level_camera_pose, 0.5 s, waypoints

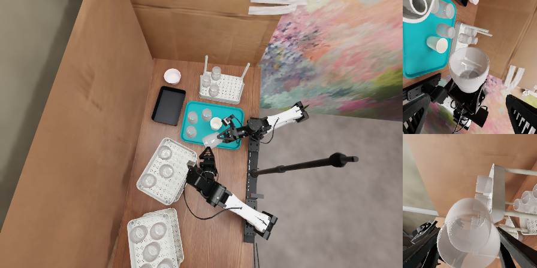R 87 982 252, -96 -11 -27, -13 99 8, 60. L 42 941 158, 11 44 89, -18 -88 45, 90. Camera 1310, 0 96 27, 100 0 0
R522745313404489473487599508060 L511735290511544589482412545090

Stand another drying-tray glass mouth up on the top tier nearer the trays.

R522744313404488474485599508041 L511735294513543589485412545090
